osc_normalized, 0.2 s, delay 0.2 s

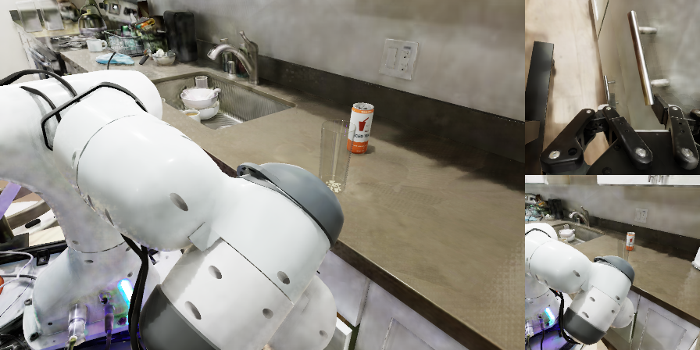R 291 8 -361, 22 56 -80, 97 -1 26, 51. Camera 7 -505 438, 43 74 -51, 86 -51 0

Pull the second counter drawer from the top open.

[0.002, 0.000, 0.000, 0.000, 0.000, 0.000, -0.13]
